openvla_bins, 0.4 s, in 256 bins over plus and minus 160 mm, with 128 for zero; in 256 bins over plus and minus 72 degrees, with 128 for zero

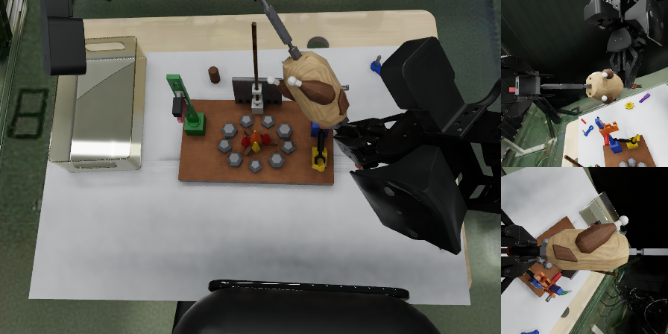R 126 -35 550, -50 -19 85, 68 -69 24, 13. L -19 -206 434, 86 1 51, -50 -20 84, 22. Camera 821, -6 -29 -96

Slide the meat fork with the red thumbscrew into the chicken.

128 128 128 128 128 128 0 131 131 131 128 128 128 0
